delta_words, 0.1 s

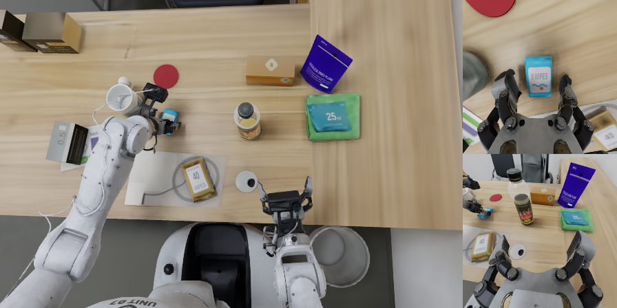R 56 746 46, -10 30 95, 99 -1 10, 120. L -315 914 254, 15 91 40, 94 0 -35, 80. Camera 936, -10 98 15, 99 10 0

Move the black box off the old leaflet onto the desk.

L left 2 up 2 tipaway 0 open 1
